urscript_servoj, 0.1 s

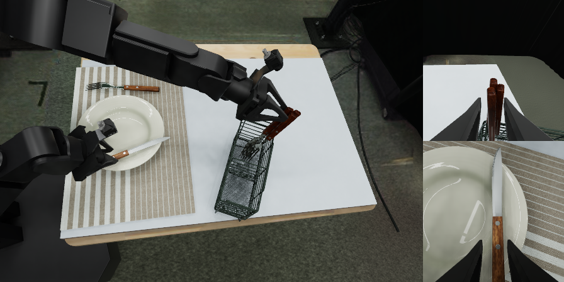R joints 5 -1 29 -114 11 -19 77, 335 -62 48, 57 7 -82, 12 -99 0, 30. L joints 62 10 -53 31 56 -1 -12, 704 -145 195, 75 -60 -28, -54 -80 25, 28. Camera 403 -337 650, 26 35 -90, 92 -37 13
servoj([0.0844, -0.0207, 0.4981, -1.9954, 0.1913, -0.3370, 1.3393]) # right
rq_move(179) # right
servoj([1.0817, 0.1810, -0.9325, 0.5418, 0.9807, -0.0240, -0.2071]) # left
rq_move(184) # left

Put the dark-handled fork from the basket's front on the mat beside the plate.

servoj([0.1044, 0.0253, 0.5155, -2.0792, 0.1672, -0.3123, 1.2725]) # right
rq_move(178) # right
servoj([1.0830, 0.1824, -0.9306, 0.5322, 0.9843, -0.0294, -0.2085]) # left
rq_move(244) # left
